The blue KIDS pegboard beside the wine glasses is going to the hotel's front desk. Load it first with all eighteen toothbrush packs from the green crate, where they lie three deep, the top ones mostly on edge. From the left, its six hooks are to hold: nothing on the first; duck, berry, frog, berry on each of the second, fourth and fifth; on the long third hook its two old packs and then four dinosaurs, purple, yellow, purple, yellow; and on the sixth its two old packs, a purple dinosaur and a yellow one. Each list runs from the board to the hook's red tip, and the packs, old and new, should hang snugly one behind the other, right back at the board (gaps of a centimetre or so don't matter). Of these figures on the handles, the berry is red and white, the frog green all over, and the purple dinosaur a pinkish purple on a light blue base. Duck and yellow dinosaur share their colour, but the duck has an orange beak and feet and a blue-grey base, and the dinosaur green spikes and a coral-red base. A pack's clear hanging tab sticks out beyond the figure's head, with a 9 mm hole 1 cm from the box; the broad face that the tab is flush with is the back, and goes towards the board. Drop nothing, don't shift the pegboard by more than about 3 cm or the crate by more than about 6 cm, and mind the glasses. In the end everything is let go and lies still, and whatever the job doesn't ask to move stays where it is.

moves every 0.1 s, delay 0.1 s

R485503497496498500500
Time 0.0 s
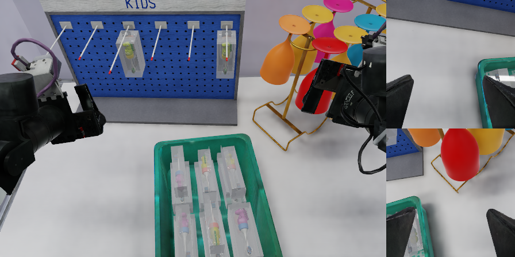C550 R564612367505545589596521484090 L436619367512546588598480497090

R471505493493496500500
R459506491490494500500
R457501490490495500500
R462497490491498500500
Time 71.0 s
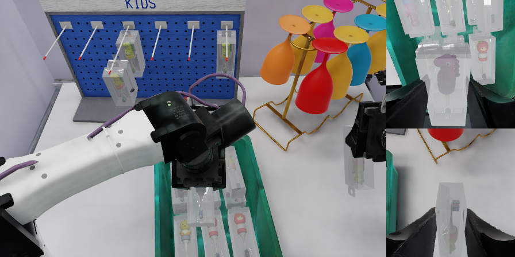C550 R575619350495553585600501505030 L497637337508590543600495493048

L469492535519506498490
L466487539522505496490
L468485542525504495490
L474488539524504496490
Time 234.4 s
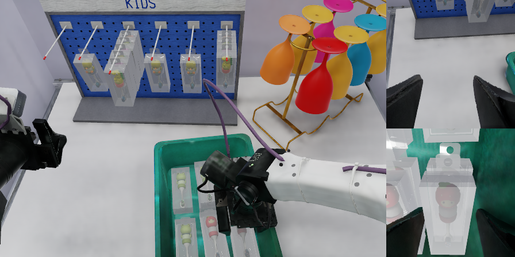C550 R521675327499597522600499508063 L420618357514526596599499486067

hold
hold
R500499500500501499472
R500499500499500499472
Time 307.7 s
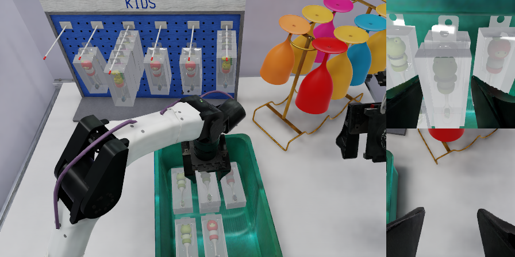C550 R575619350495553585600500506066 L501675363497597523599501511048

L499499499500500501488
L499499499500500501488
L499499500500500501488
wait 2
L497489498499500501490
L496479496498500502490
L496466496
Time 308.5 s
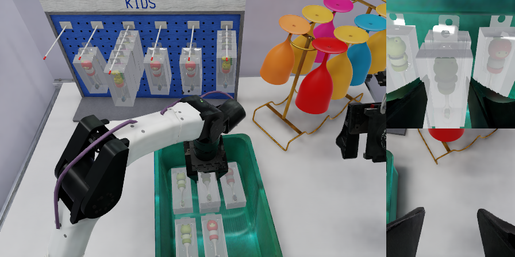C550 R575619350495553585600500506066 L500675362495598521599503511048

L499455499
L500448506505500498490
L498446510508500497490
L488450517513501497490
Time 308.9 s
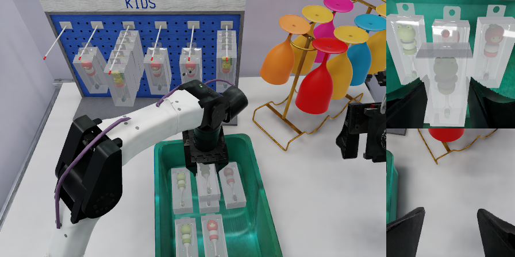C550 R575619350495553585600500506066 L500663363495597522599503510048

L481448524518501495490
L473446531525501494490
L468443538530501492490
L468445540534502492490
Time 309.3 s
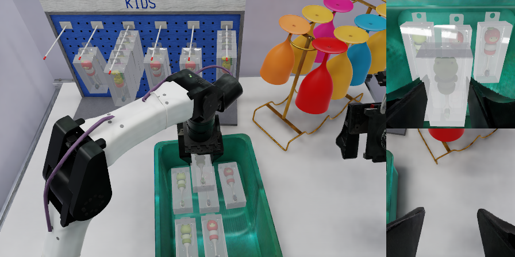C550 R575619350495553585600500506066 L493653367498593535600499508048

L473448542536503492490
L478451539537504493490
L481451537537505493490
L482449534538505493490
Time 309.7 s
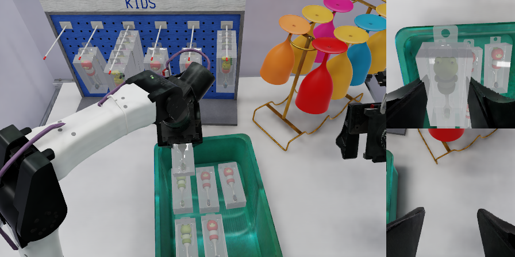C550 R575619350495553585600500506066 L484646373503582557600495501048

L483447532539505493490
L484447529540505493490
L485446528540505494490
L487447527541505494490
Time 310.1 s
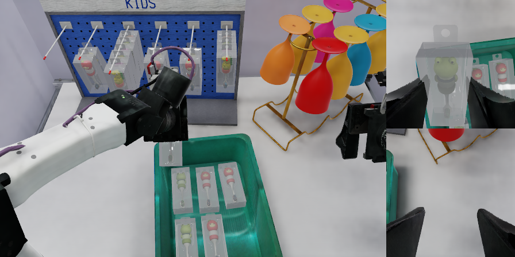C550 R575619350495553585600500506066 L479641376509568573600494493048

L488446527541504494490
L488447526541503494490
L489446526542502494490
L489446527543501494490
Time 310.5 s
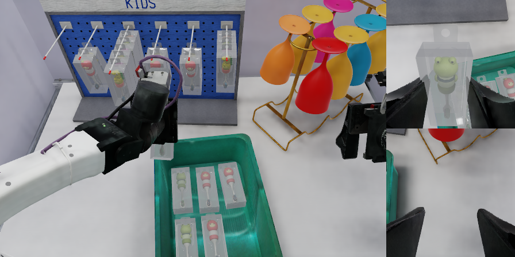C550 R575619350495553585600500506066 L475638380515547587599497485048

L489446526543500494490
L489445527543498494490
L489443526544496493490
L489444527544494492490
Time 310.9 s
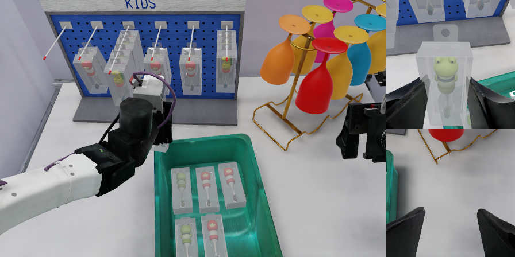C550 R575619350495553585600500506066 L473636385516522596598502483048

L488451527543493493490
L488456527538492493490
L488454524534493492490
L489451518529494491490
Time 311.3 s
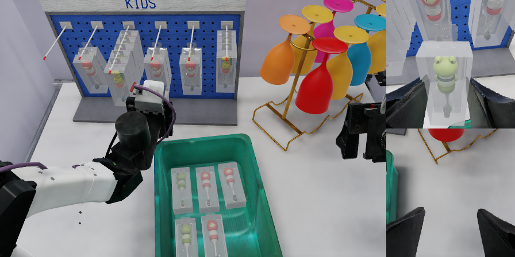C550 R575619350495553585600500506066 L472636395511496599599507489048

L490451514524496491490
L492452512520497491490
L493456512517498492490
L495458512515499492490
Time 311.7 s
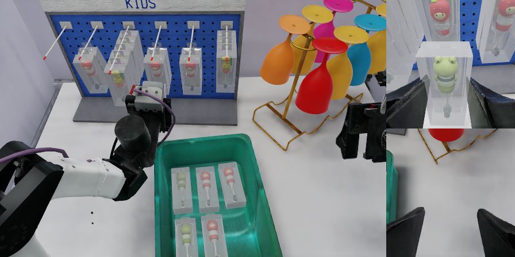C550 R575619350495553585600500506066 L470633398508489599599507492048

L497461511514500492490
L498463511513500493490
L499464510513501493490
L499465507512501494490
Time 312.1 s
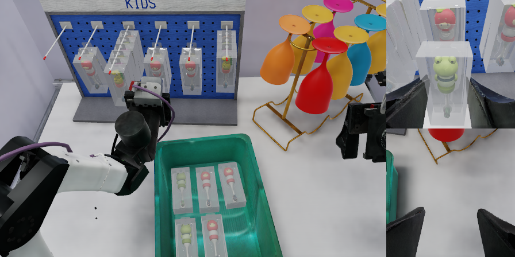C550 R575619350495553585600500506066 L470632401507487599600506494048

L499465504512501494490
L500465503512502494490
L500465502512502494490
L500465502512502494490
L500465502512502494490
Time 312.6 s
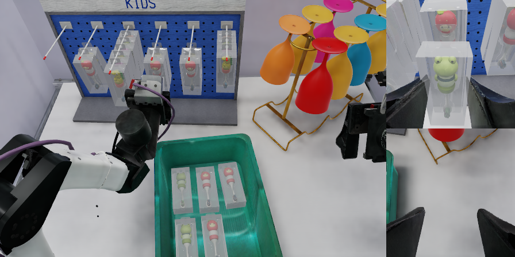C550 R575619350495553585600500506066 L470632402506486599600505494048

L500467502511502494490
L500473500509501495490
L500482498506501497490
L500489498504500498490
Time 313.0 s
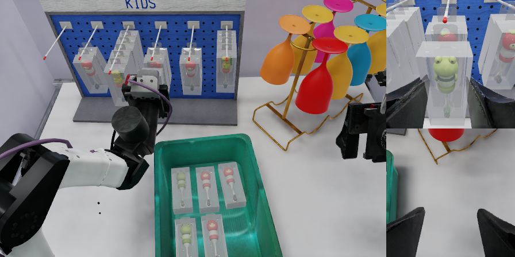C550 R575619350495553585600500506066 L470625403507478597600501493048

L500493498
L499496498
L500498499
hold
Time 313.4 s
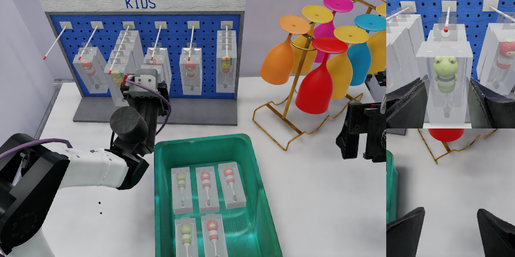C550 R575619350495553585600500506066 L470624403507476597600501493048

hold
L500500501
L500500504
L500500504
L500501504
L499504503
L499506502
